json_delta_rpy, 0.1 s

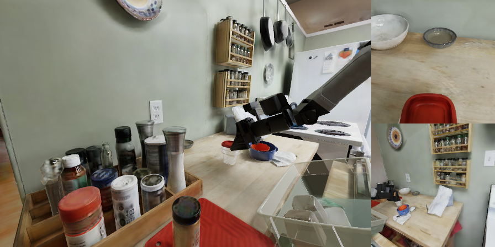R 413 167 78, 89 14 -43, 17 -99 2, 72. Camera 130 688 289, 74 -64 -20, -66 -75 -1

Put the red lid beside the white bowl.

{"arm": {"position": {"x": 1.5, "y": 0.5, "z": -0.2}}}
